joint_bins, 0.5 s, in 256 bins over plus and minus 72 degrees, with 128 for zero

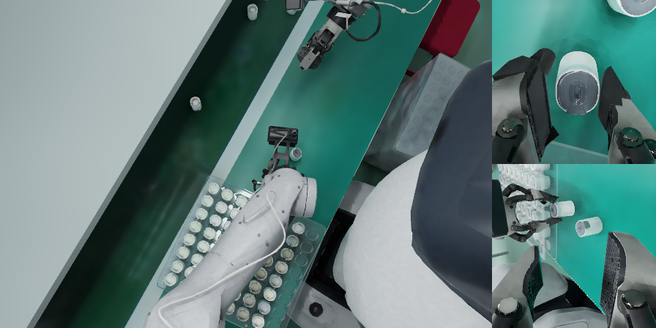R joints -14 -2 -10 -93 46 -28 52, 333 -309 167, 20 82 -53, 10 -56 -83, 37. L joints 7 -80 27 -102 7 30 -38, 258 -78 51, 13 -33 -94, -92 -39 1, 25. Camera 266 103 1011, 9 -16 -98, -88 -48 0

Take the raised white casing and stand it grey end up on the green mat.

128 128 128 128 128 128 127 80 128 127 128 129 128 128 128 0
